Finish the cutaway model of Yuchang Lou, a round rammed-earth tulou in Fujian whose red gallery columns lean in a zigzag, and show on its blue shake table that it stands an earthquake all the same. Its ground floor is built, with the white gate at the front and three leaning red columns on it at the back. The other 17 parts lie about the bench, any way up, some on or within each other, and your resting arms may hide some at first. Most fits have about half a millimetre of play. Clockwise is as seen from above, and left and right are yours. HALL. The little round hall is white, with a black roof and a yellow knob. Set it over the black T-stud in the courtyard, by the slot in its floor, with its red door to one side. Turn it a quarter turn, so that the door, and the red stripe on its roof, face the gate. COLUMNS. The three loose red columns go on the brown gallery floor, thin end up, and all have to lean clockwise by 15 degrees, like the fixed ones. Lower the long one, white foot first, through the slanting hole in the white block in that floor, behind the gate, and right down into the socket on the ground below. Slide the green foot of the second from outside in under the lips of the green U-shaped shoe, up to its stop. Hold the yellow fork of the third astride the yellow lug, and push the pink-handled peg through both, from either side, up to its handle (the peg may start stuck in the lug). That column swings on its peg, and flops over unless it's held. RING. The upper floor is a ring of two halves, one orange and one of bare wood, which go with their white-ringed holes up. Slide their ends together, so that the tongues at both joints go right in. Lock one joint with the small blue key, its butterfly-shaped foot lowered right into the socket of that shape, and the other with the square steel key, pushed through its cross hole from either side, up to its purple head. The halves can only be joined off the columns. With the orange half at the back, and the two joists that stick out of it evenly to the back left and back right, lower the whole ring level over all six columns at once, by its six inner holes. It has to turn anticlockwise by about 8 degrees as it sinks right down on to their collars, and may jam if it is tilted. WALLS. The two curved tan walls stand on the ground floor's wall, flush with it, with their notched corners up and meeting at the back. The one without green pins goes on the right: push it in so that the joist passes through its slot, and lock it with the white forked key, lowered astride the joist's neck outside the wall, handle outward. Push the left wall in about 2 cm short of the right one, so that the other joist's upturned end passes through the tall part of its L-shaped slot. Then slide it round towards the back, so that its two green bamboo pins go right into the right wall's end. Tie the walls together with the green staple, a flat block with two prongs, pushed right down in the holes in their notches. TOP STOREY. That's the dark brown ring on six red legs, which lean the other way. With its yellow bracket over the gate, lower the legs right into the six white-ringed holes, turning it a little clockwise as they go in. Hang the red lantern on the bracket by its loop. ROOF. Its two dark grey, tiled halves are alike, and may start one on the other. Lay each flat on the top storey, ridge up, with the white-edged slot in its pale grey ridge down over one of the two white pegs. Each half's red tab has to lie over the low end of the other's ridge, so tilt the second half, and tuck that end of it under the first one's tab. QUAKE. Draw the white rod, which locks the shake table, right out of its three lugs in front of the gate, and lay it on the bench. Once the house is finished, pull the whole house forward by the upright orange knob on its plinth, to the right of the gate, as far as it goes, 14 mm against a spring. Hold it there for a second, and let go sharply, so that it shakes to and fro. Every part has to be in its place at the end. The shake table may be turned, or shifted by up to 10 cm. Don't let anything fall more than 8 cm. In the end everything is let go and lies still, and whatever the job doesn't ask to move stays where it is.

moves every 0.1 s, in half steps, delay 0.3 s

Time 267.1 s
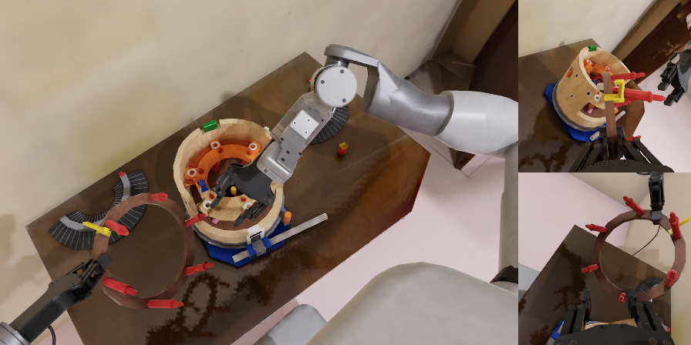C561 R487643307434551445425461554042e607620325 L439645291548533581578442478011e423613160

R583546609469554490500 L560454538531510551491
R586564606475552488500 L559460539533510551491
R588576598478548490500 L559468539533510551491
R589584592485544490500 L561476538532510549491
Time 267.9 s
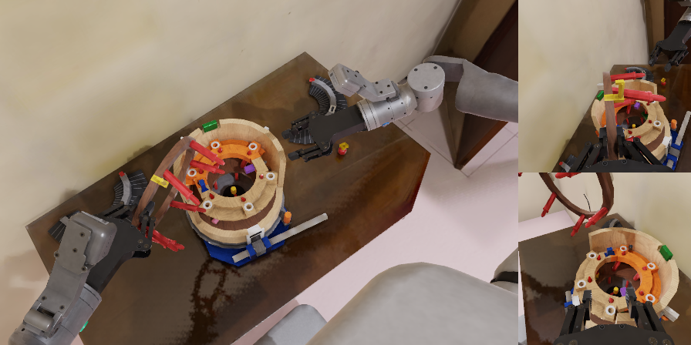C561 R515655346410540484482499598042e629591311 L459628307533526591587527460011e421619168

R588608562495530491500 L562514537528510547491
R586610557495530491500 L562516537530510548491
R584610556497528492500 L556526536530508548491
R584610552499528493500 L556536536528510547491
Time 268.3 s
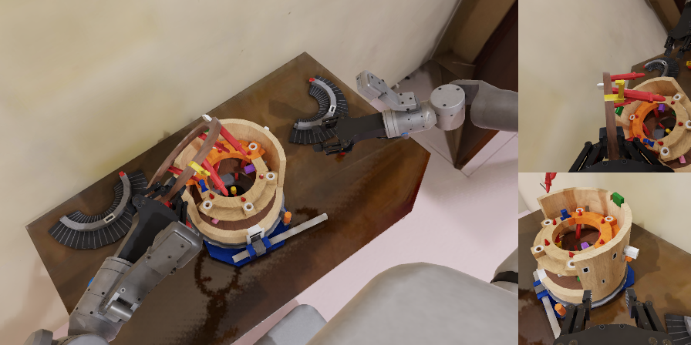C561 R532673361410543505507503600042e628591312 L469629315530518594567566466011e420627178

R579608547501526494500 L554546535528510549491
R577606544500524496500 L551554536529508550491
R569594537500520496500 L543568530526508543491
R560586531501518494500 L536578526523508540491
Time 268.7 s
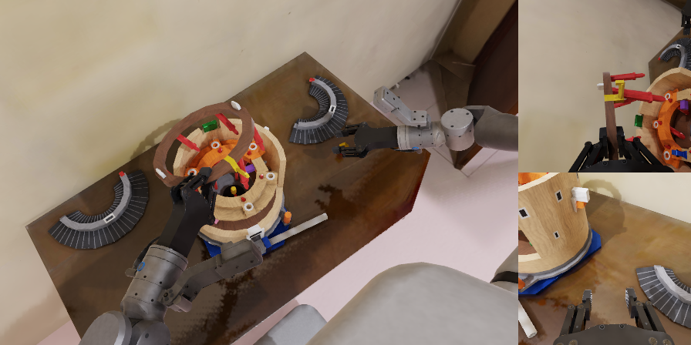C561 R548694373414546523527503596042e628602313 L480634322531508595535592481011e421633188

R550570524501514494500 L515584516513510524491
R542560518500512496500e493558483 L501584507506512510491e516524503
R531546515501508498500e494548484 L485578504503514504491e512518499
R526536510501508498500 L484572501500520500491
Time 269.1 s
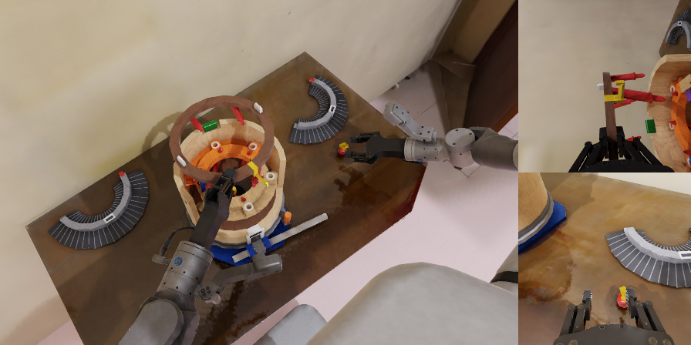C561 R561711381420549535540501592042e626616312 L488648328535501594503600498011e424638196

R517520506 L482552500500516500491
R505508503 L486538502500512500491
L496514503502506501491
L498502504
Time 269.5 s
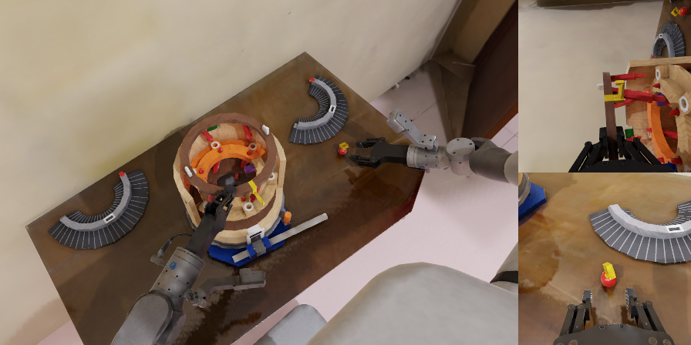C561 R566720383423550539545500589042e625624309 L486663328546500589501600499011e425641197

hold
hold
hold
hold
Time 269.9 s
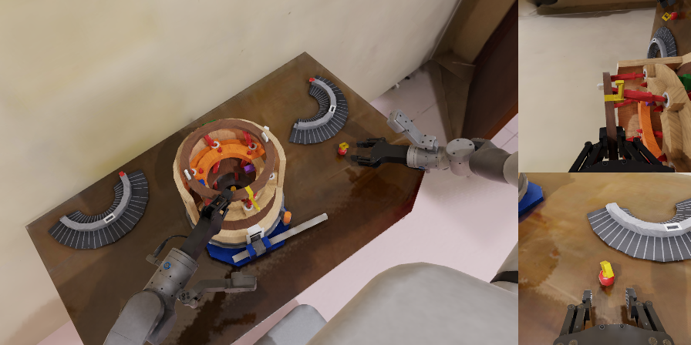C561 R566720384423550540546500589042e624624309 L485667328550500587500600500011e425641198

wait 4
L500502500500502500491
L497506501500504500491
L497508501
L498508499500504500491
L501508498
L497508501
L500508500500504500491
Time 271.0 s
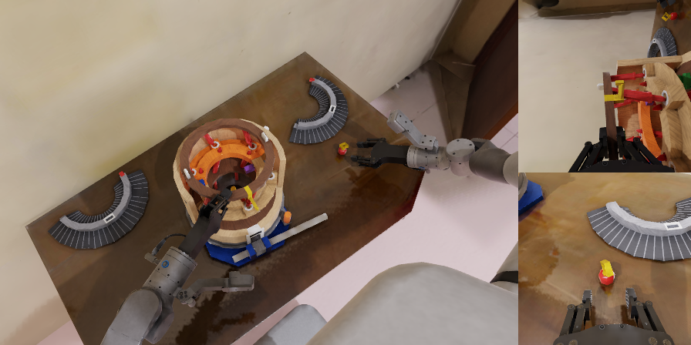C561 R567720384423550540546500589042e624624309 L485667328551500586500600500011e425641199

L498508499
L497506501
hold
hold
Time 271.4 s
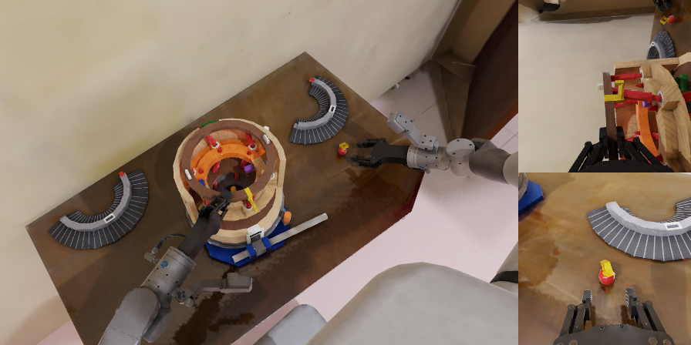C561 R567720384423550540546500589042e624624309 L484669328553500585500600500011e425641199

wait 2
L498504499
L499506502500502500491
L497510501
L497510501500504500491
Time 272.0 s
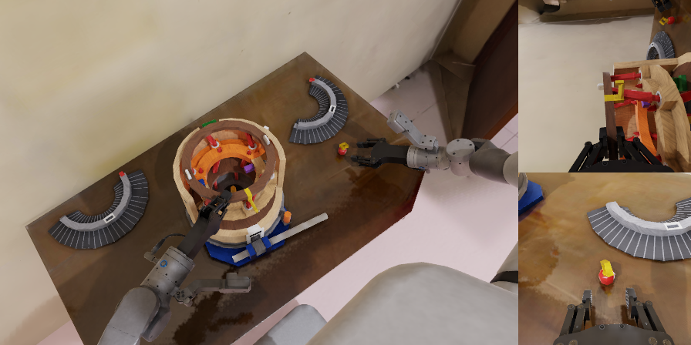C561 R567720383423550540546500589042e624624309 L484669328554500584500600500011e426641200

L498508499
L497506501
hold
hold
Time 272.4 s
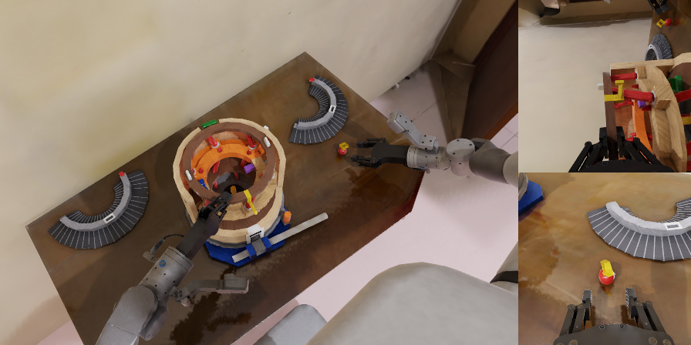C561 R567720384423550540546500589042e624624309 L484671328556500583500600500011e426641201

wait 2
R489506504
R478512509500498500500
R469518514
R466520519
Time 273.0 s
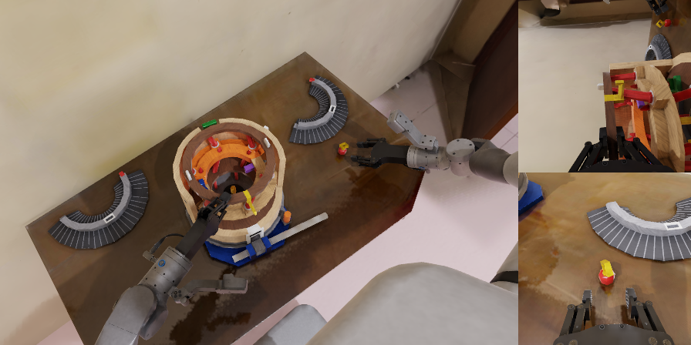C561 R566721384423550540545500589042e624625309 L484671328556499583500600500011e426641201

R472516516
R481510513
R490506506
R496502503
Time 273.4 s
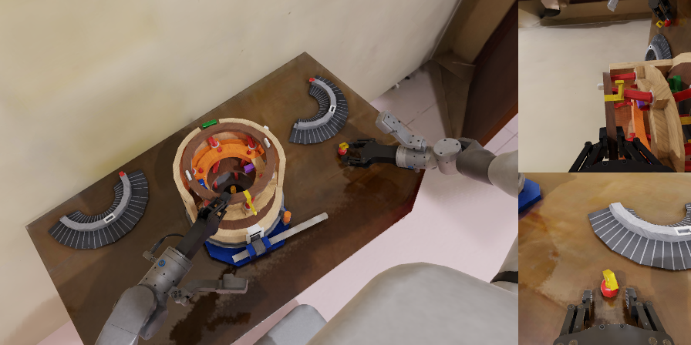C561 R560724386422550539544500590042e620630310 L484671328556499583500600500011e426641201

R502500501500500500467
R502500501500500500467
R500500500500500500478
R500500500500500500488
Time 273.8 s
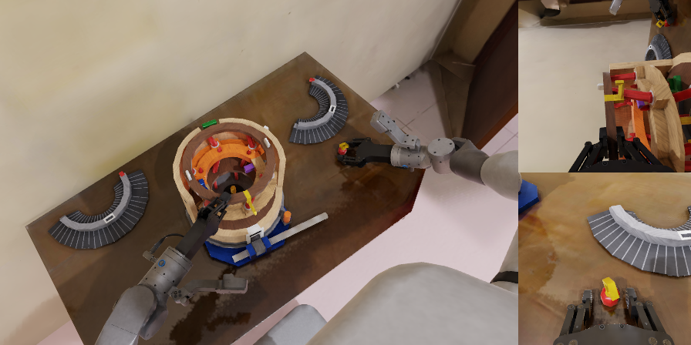C561 R559725387422550539545500590037e619632310 L484671328556499583500600500011e426641201

R500500500500500500488
R500500500500500500488
R500488500
R500478500
R500470500
R501468498
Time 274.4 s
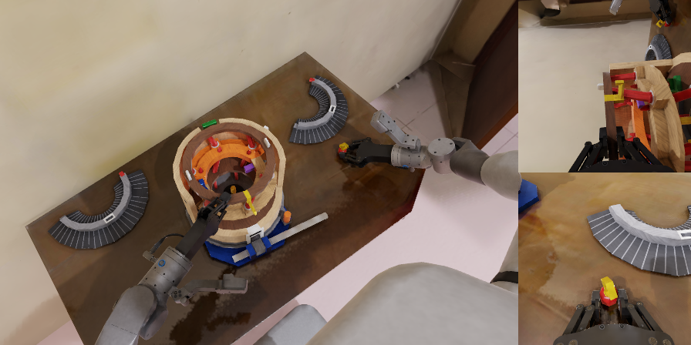C561 R559725387422550539544499590022e619631310 L484671328556499583500600500011e426641201

R501480498
R501496498
hold
hold
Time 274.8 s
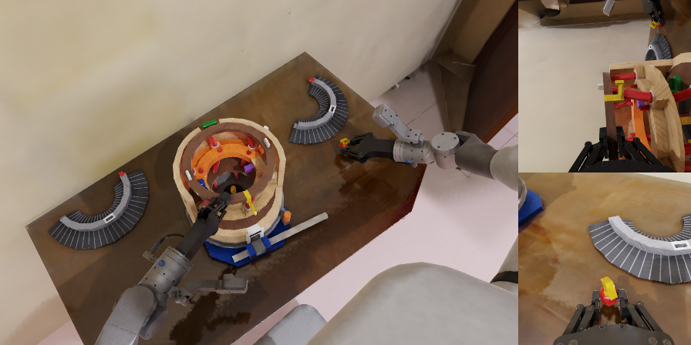C561 R559719387422550539544499590022e622626311 L484671328556499583500600500011e426641201

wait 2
R496482494 L500500500500502500516
R493462488 L500500500500502500516
R477448465500494500490 L496500494500500500512
R462446440498490499490 L495498487
R443446410498486499490 L485500471
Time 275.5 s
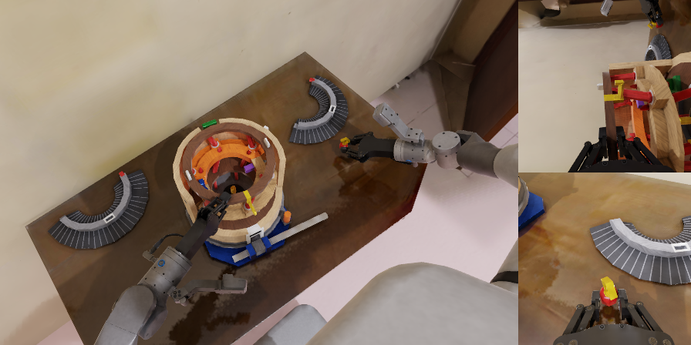C561 R558717387422550539545499589022e623623311 L484672328556500583500600500017e426641201

R430446391498482499490 L478500458
R423450379497478501490 L464506456498498495523
R421452378499476502490 L453510460496492489523
R420452377499474502490 L431526473493480477514
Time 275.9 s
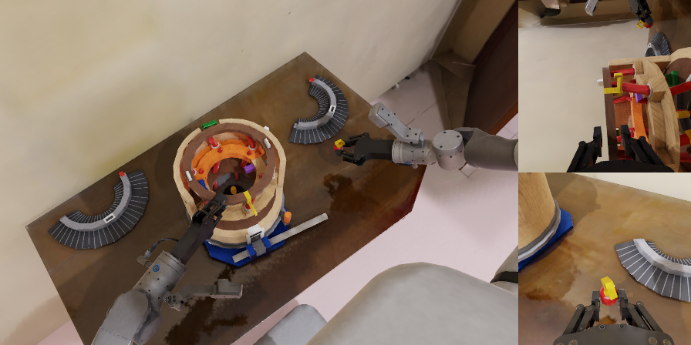C561 R549705374420550534539499592022e627609312 L481671325556499583500600501025e425640198

R421450378497472501490 L416536486491470467500
R422450380498472499490 L394554498484456455500
R421448384500472500490 L383560508482446445500
R421446388499476502490 L393558510482444440500e536546480
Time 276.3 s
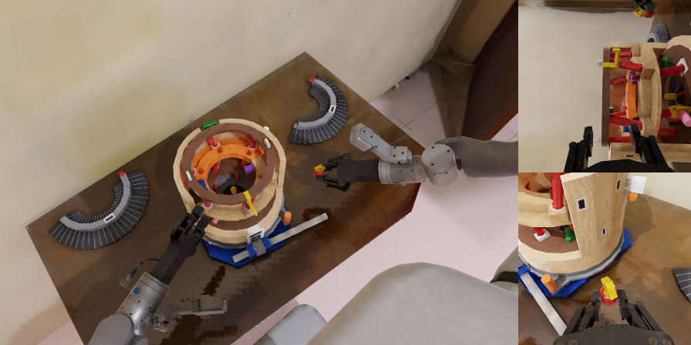C561 R533696350416550520522500597022e628598313 L469674319547495588513599498047e425639190

R424448395499480502490 L406552510483444439500e540548486
R431454409501482503490 L415548510483442439500
R437460423501486503490 L424542510485442439500
R443468444501490503490 L430536511486444438500
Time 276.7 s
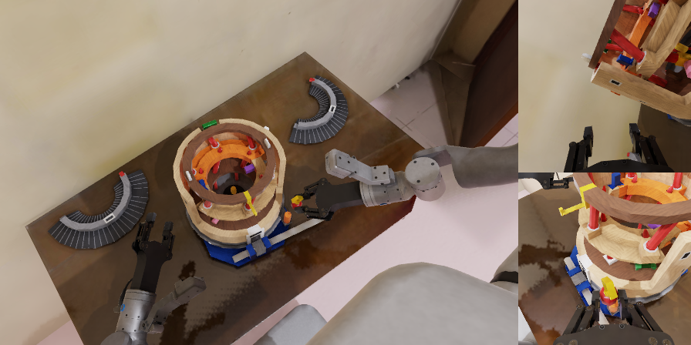C561 R518687326414551504505500600022e628594313 L444685321506497600552585499047e430646186

R446472456500490504490 L428534512486444438500
R455484487499494502490 L424532514487442440500
R462492510 L419532516487442440500
R470500530 L410536516486442442500
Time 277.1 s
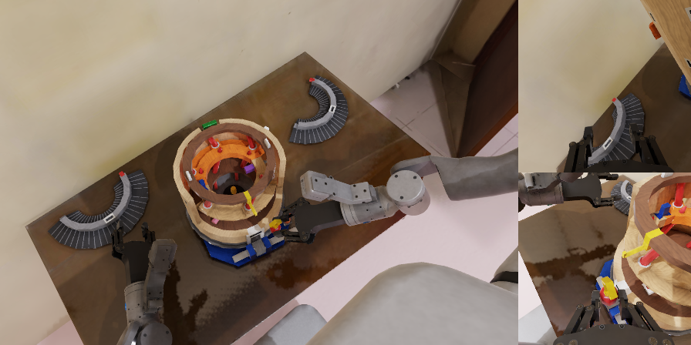C561 R506680312414551496495500600022e628598313 L426697322466518592581555519047e437654188

R478504536e500550491 L401536517488444446500e542522587
R488504525e503534490 L403532517489452453500e535508593
R497504510 L407534513490456457500
R502504501 L421528513491464467500
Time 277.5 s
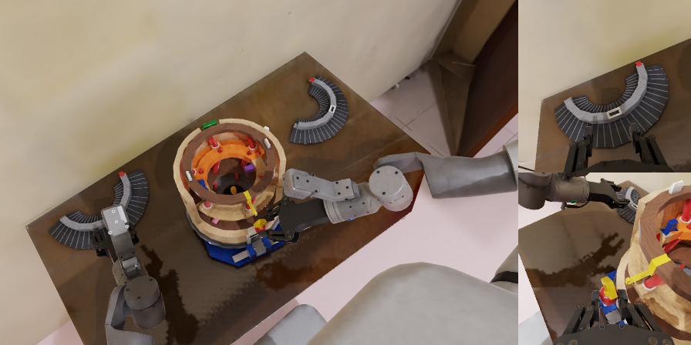C561 R499679314414551493493501600022e627607313 L410706324446548569584522550047e445660200

L432522512494470475500
L447516508496478480500
L460510505498484486500
L478504505499492493500
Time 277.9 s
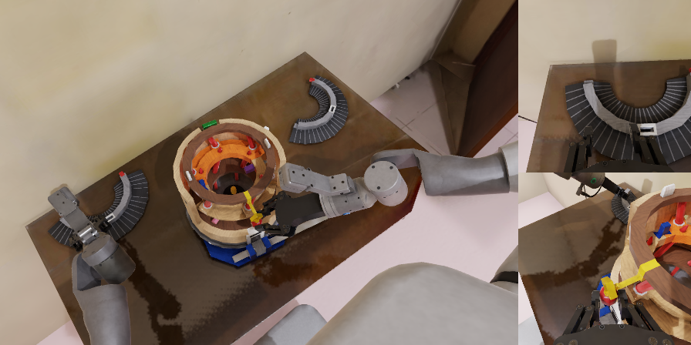C561 R498680316414550494493501600022e627611312 L393714327446569549570505571047e449659218

L494498504
L500496504
L498498504
L498496504
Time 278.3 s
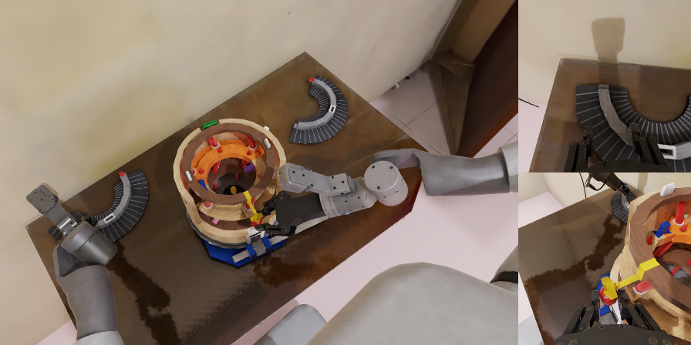C561 R498680316414550494493501600022e627611312 L387717327448574542564501577047e449655226

L499496502
hold
R502500501
R502500501502498501490
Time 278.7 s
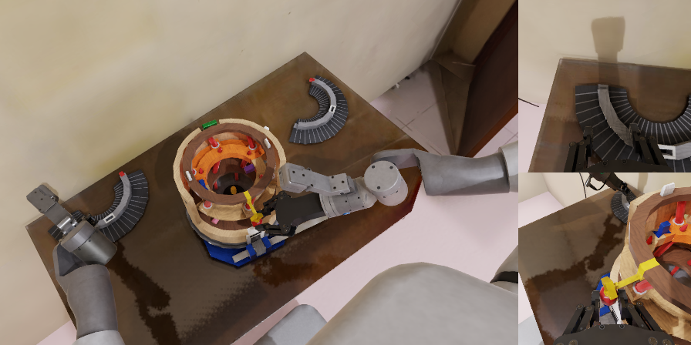C561 R498680316414550494493501600022e627611312 L387717327448575542564500577047e449654226

R500500504
R497500507
R497498507
R496496509
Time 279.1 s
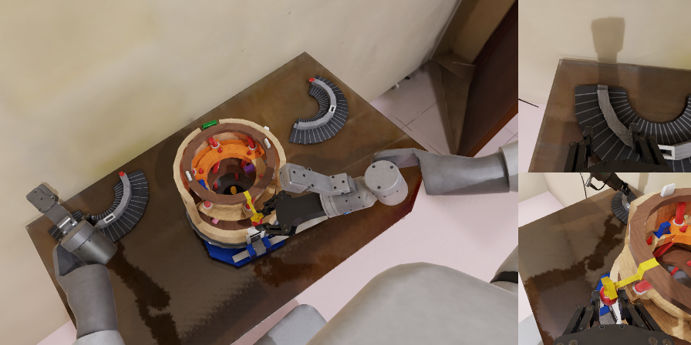C561 R499680316414550494493500600022e627610312 L387717328448574542564500577047e449654226

R496498509
R496498509
R496498509
R494498508
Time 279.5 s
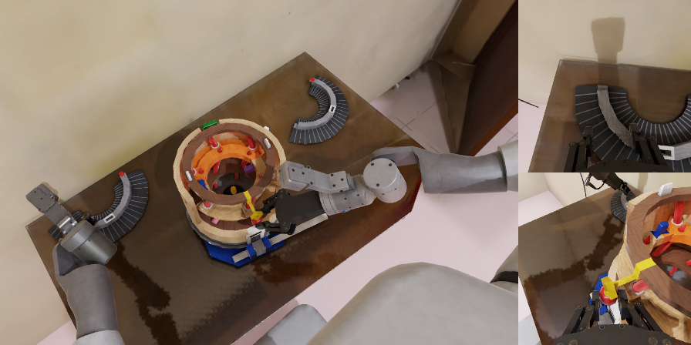C561 R498680317414550494493500600022e627611312 L387717328448574542564500577047e449654226

R494496508
R496496509
R497498505
hold
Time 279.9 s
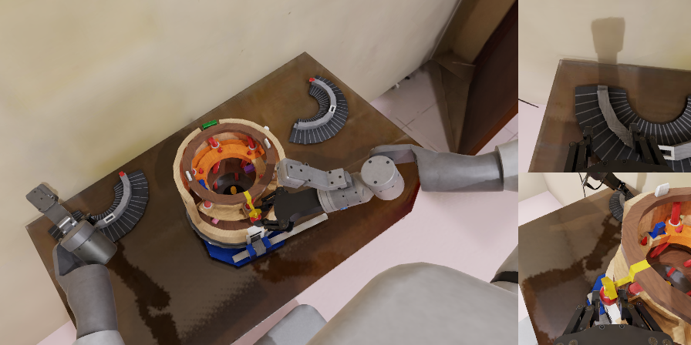C561 R497680318414550494493500600022e627613312 L387717328448574542564500577047e449654226

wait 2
R498502504
R497504505
R498508504
R500508500
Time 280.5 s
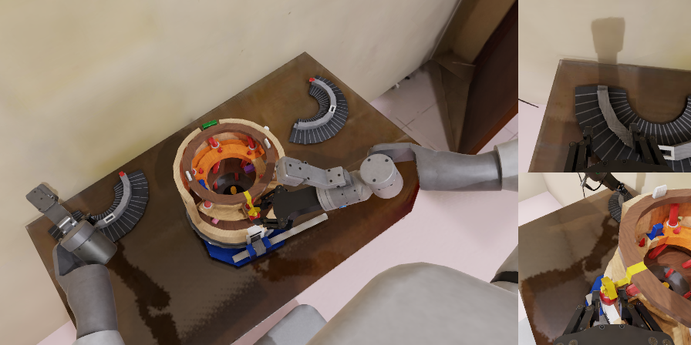C561 R497680319414550494493500600022e627613312 L387717328448574542564500577047e449654226

R501506498
hold
hold
hold
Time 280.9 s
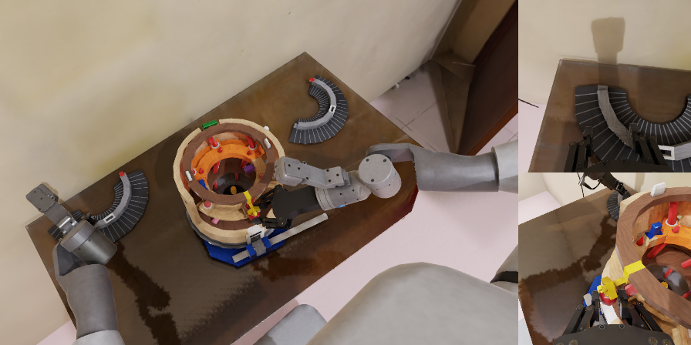C561 R497681320414550494493500600022e626615312 L387717328448574542564500577047e449654226

L493510505
L487520514500498500500
L482528518
L480530519
L482524514
L487518509
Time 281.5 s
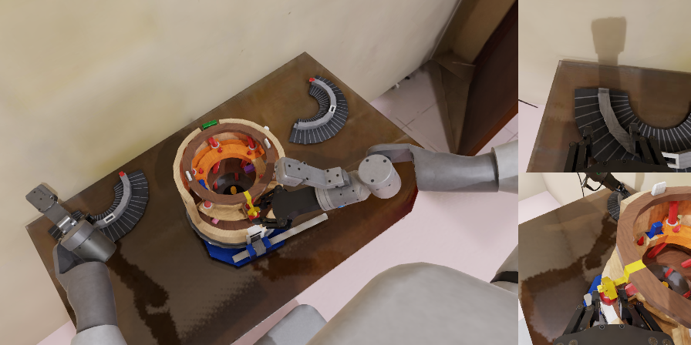C561 R497682320414550494493500600022e626615312 L385719329448574542563500578047e449653229

L493508505
hold
L500500500500500500477
L500500500500500500477
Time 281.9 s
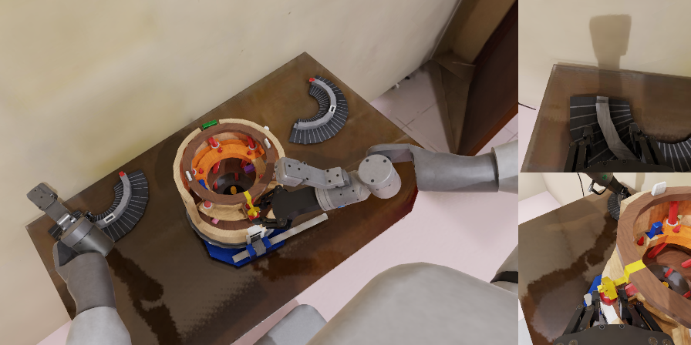C561 R497682320414550494493500600022e626615312 L382724332448574542563500578047e449648236

L500502500500500500485
hold
hold
hold
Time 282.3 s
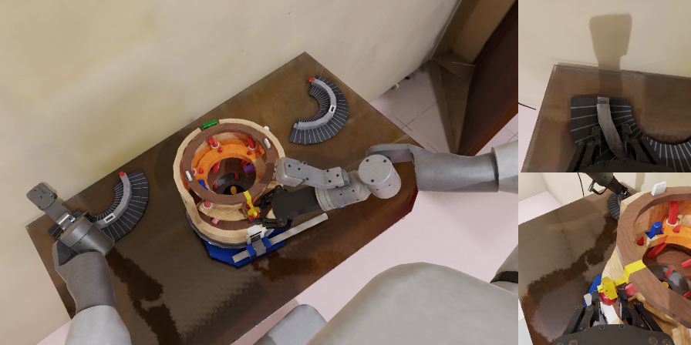C561 R497682320414550494493500600022e626615312 L382724332448574542563500578027e449647236

hold
L500500500500500500493
L500500500500500500493
L501500498500500500494
L501500498
hold
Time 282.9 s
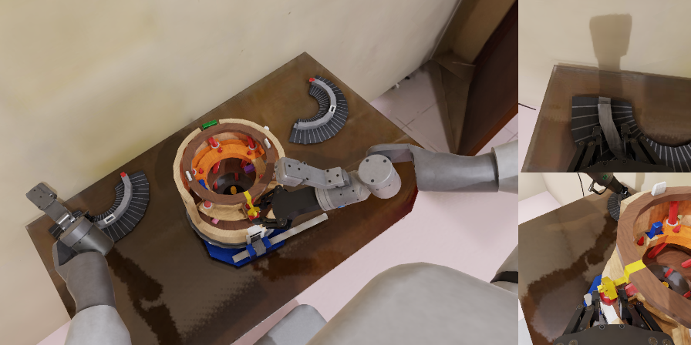C561 R497682320414550494493500600022e626615312 L382724332448574542562500578024e449647236

hold
L498500499500500500486
L498500499500500500486
L498500499500500500489
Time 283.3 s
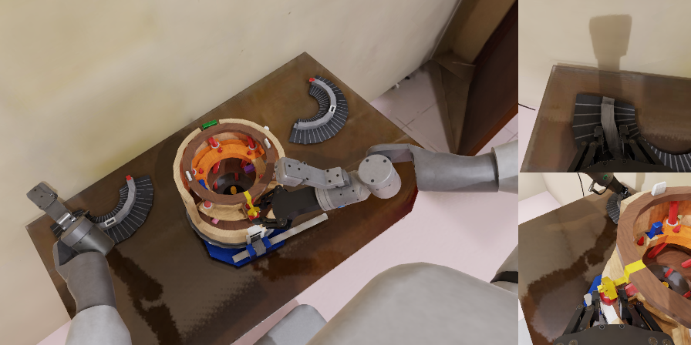C561 R497682320414550494493500600022e626615312 L382724332448574542563500578021e449647236

L500500500500500500493
L500500500500500500492
L500500500500500500492
L500490500
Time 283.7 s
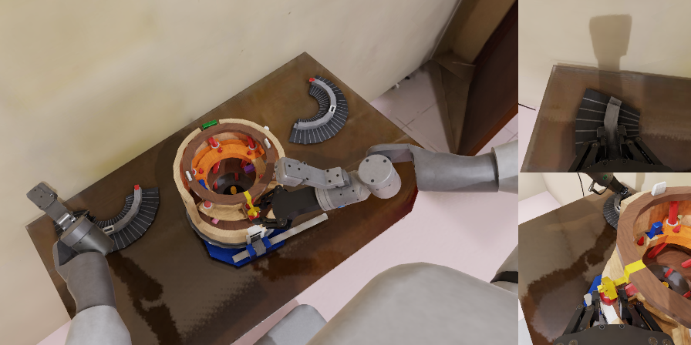C561 R497682320414550494493500600022e626615312 L382724332448574542563500578016e449647236

L500478500
L501466503
L500462504
L500476504
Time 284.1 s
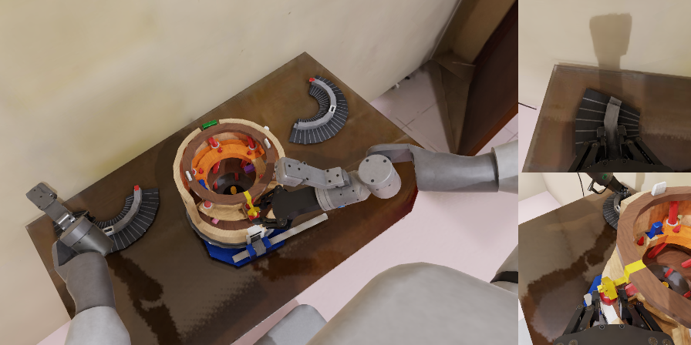C561 R497682320414550494493500600022e626615312 L382723332448574542563500578016e448648236

L500492504
hold
hold
hold
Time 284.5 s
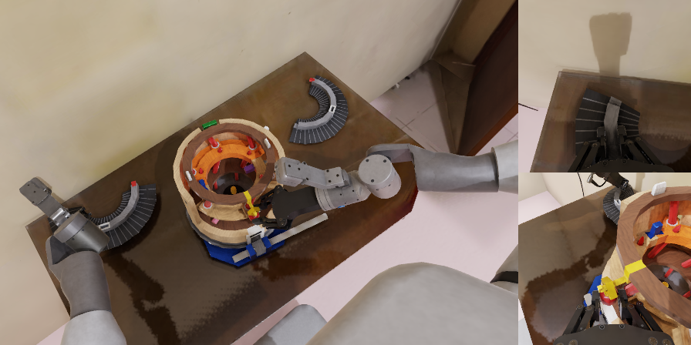C561 R497682320414550494493500600022e626615312 L382717332448574542563500578016e447649233

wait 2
R501500498498500499514 L506480501
R502500496498500499508 L513462502
R507500499500500500505 L515434505504506502490
R515500501 L519418507505510503490
R533500500 L521400508507512503490
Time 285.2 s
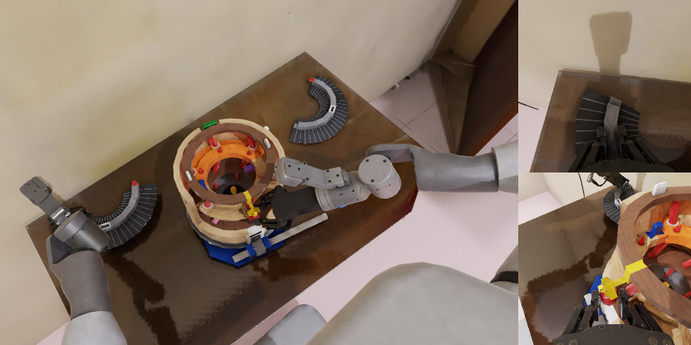C561 R497682320414550493492500600027e626614312 L383715332448574542563500578016e447649232

R547500500 L524392509510514503490
R554506513497504496509 L525388512510514503490
R558512523497508496509 L526388510509516504490
R560520551496516494506 L530386512509518504490
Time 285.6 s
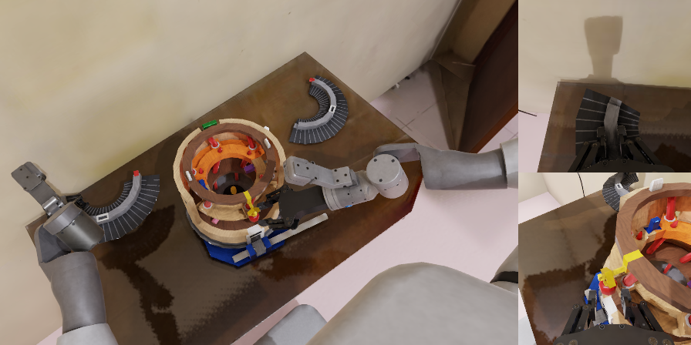C561 R501681320413549494493500600030e627608312 L388699333451573548568498573016e446652227

R564530575494524490500 L528386511509518504490
R562536601493534488500 L531384515511520505490
R560540615491542487500 L532384516511522505490
R556542623489550486500 L539388516511524505490e461466494
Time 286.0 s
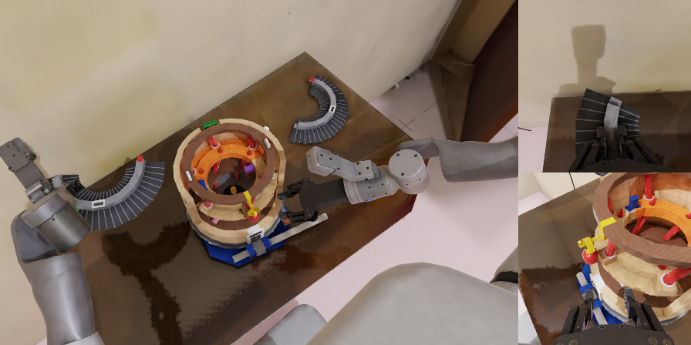C561 R512683328414551500501503600038e628597313 L394678335456569557577496564016e444651225

R555540624487554485500 L542388518511526505490e452456493
R551536625485560484500 L544394519509530509490
R548532625485564484500 L556398522510534507490
R545530624485566484500 L570410525507538508490
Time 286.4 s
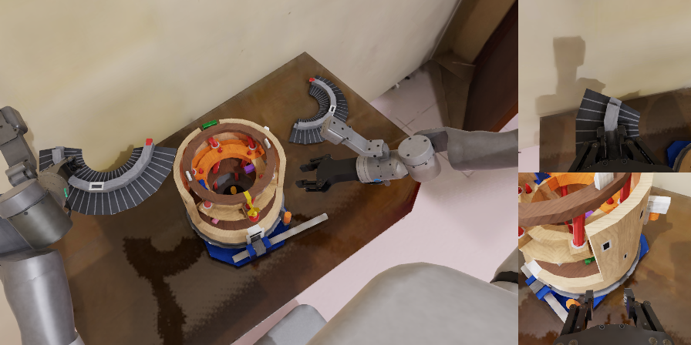C561 R525692351423560522534509593038e627596313 L403656339466564569587493550016e439647225

R544530626485568484500 L577420528506542510490e446428492
R541528626486566487500 L587440531504548511490e442412487
R540526628487562489500e451636496 L587458531501550512490
R539524626489554490500e431624505 L593486534495550511490
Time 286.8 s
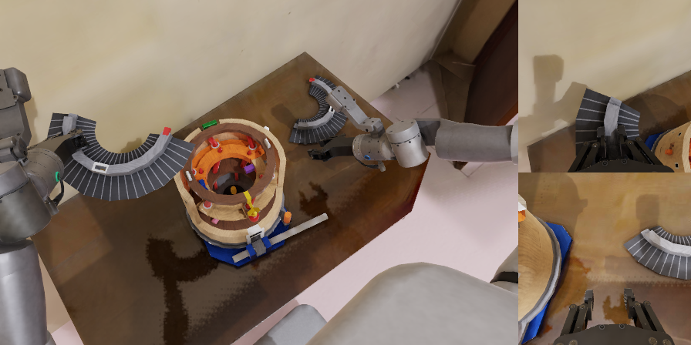C561 R537701376450574545575511565038e627607312 L417638344484559579597494524016e431638225

R537524618490550493500 L594502534492548512490
R531520606492540494500 L593524534489546510490e496416536
R525518594493534497500 L593536532485544508490e510420549
R524514578494528495500 L581554530481538511490
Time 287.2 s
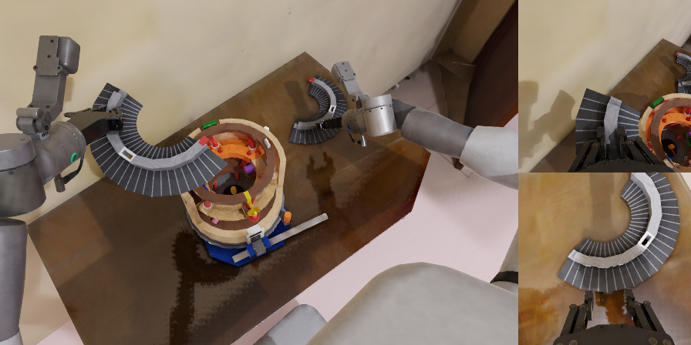C561 R548709401480583553596505527038e617630313 L437632351510559580599500487016e424621226

R520512565495522496500 L576564530481534511490
R514508549496514498500 L562576523483528507490
R511504537496510498500 L547580518484520506490
R506500520498506499500 L523576511489510504490
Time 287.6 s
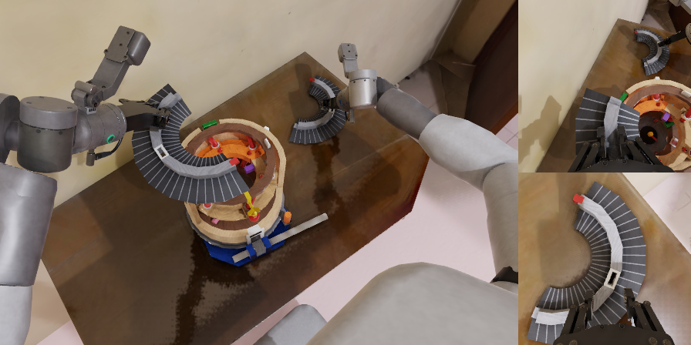C561 R554714418497586551600502504038e601638319 L457641357530568566590502457016e426609236

R497498507 L511566505
R497498501 L500554500
L501546498
R497498501 L502522501
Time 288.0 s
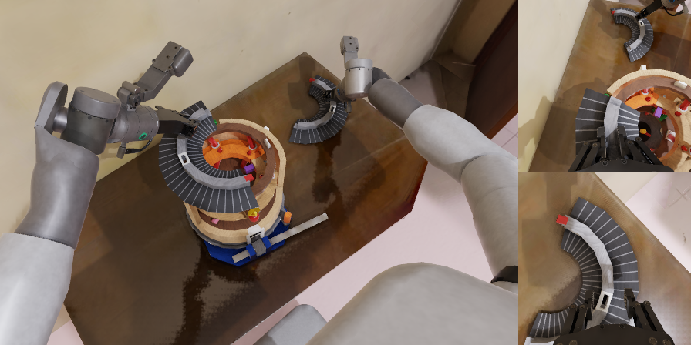C561 R556715424501587550600500498038e593638323 L466655360536574556584500446016e433607244

L500510500
hold
hold
hold
